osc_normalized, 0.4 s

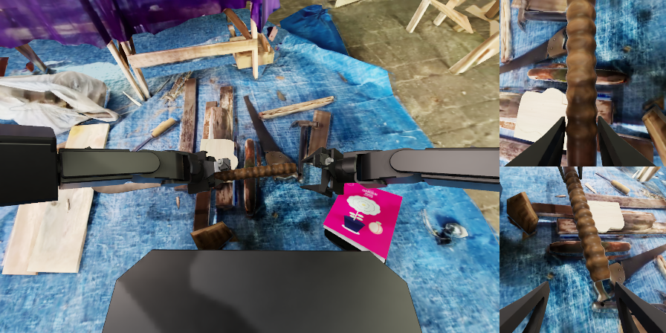R 497 -123 245, 26 72 -64, 96 -12 26, 68. L 510 113 208, 31 -52 -79, -95 -12 -30, 33. Base. Camera 217 23 769, 50 0 -87, 1 -100 0

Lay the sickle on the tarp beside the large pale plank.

[-0.006, -0.111, 0.012, 0.002, 0.079, -0.193, -0.38, -0.041, 0.261, -0.022, -0.015, 0.049, 0.179, 1.00, 0.000, 0.000, 0.000]
